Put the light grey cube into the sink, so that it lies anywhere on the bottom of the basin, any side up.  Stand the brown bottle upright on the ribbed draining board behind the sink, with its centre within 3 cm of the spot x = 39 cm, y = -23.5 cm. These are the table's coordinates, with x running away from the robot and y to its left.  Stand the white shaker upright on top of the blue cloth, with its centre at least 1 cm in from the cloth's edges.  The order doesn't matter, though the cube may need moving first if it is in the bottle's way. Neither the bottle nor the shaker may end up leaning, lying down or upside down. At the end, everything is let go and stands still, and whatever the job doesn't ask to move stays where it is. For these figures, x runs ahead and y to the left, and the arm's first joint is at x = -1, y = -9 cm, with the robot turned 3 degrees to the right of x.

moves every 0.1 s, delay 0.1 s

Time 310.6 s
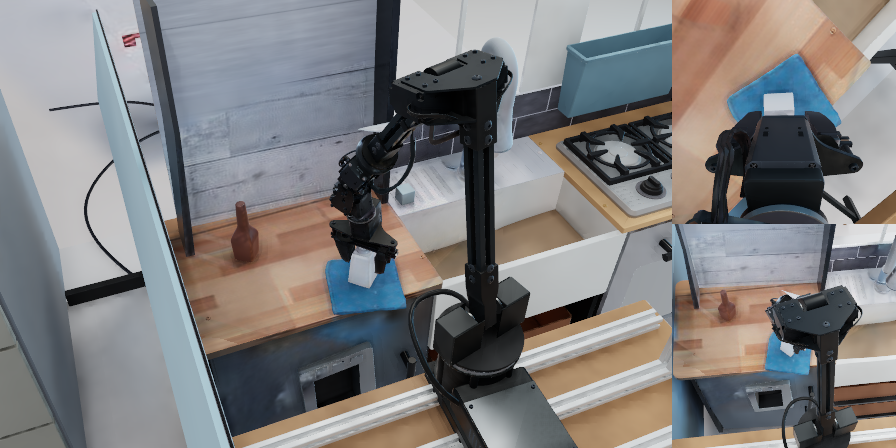C541 R509673427510599513411503546047

R496470499
R502477507499506502500
R508484515498512503500
R512492519497515503500
R517496521496517503500
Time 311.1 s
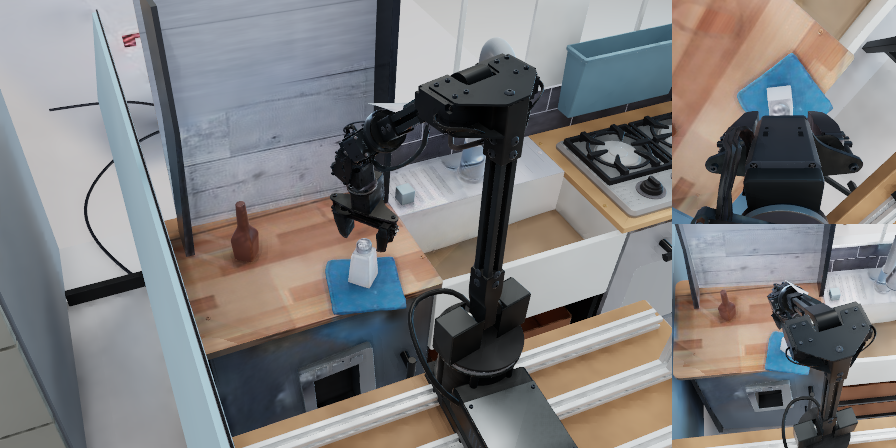C541 R509663429508599510416502554050

R518499522496518504500
R518501521496518504500
R519501521496517504500
R518502520496517504500
R518502521497517504500
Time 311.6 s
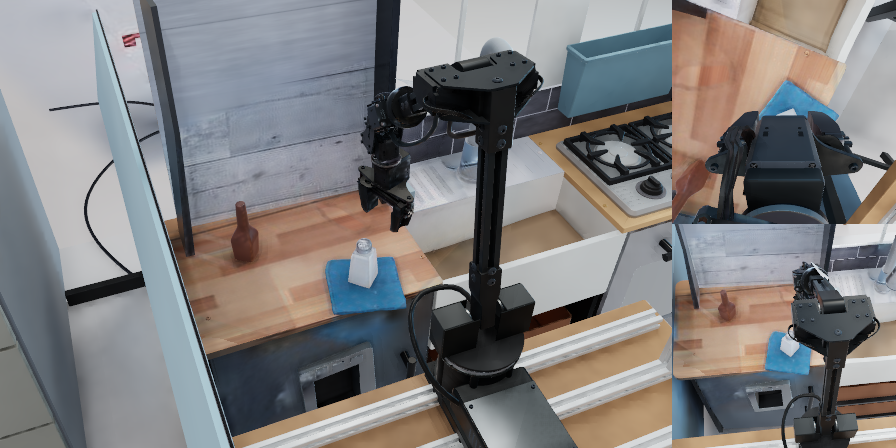C541 R515662437503600502433501574050

R518503521497518504500
R520504522497518505500
R521504524497519505505
R522505528497518505500
R523506531497517505500
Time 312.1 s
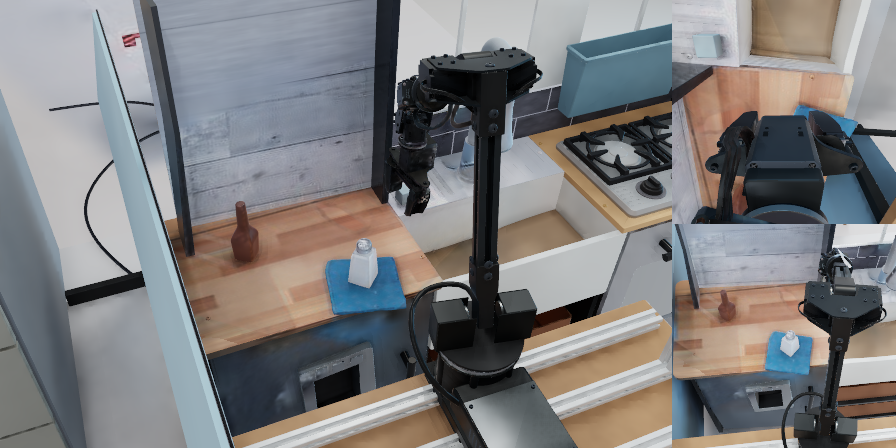C541 R524664449494600496459501591053

R517505521498512503500
R513506522499510503500
R510507530499510503500
R510508531499509503500
R504510527499507503500
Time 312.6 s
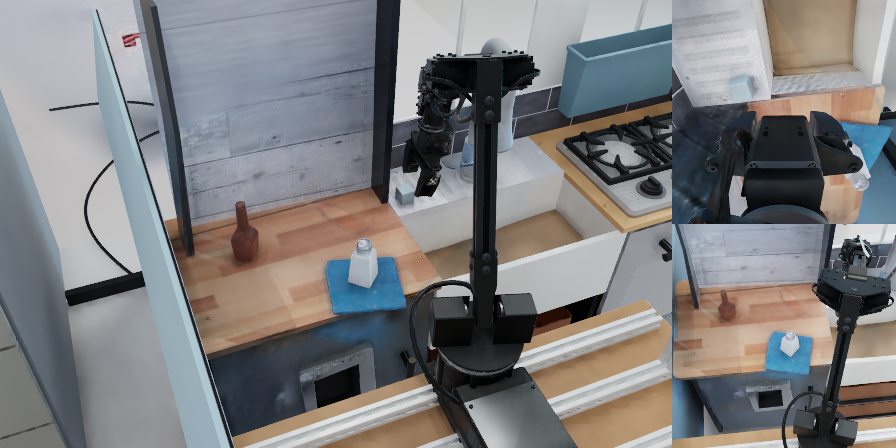C541 R530667463487599496476501597054

R497510524499505502500
R495509520499503502500
R497506512
R497508508
R496509507
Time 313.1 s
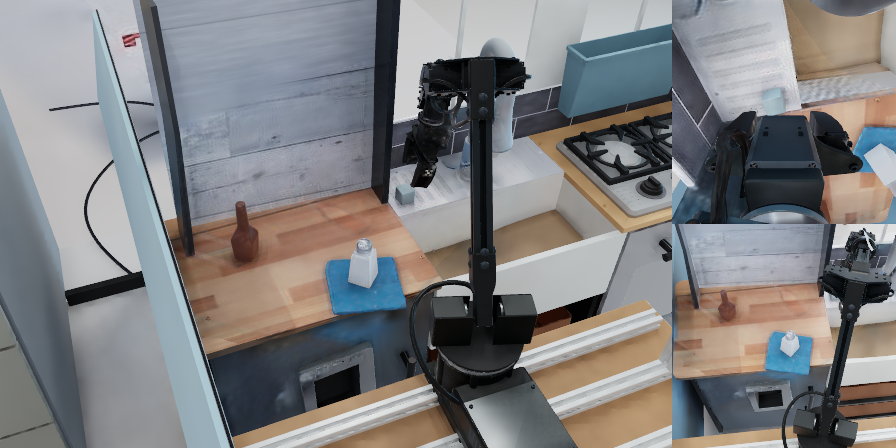C541 R529671472483599496483501599054

R496509506
R496507505
R496505503
R496505502
R496506501
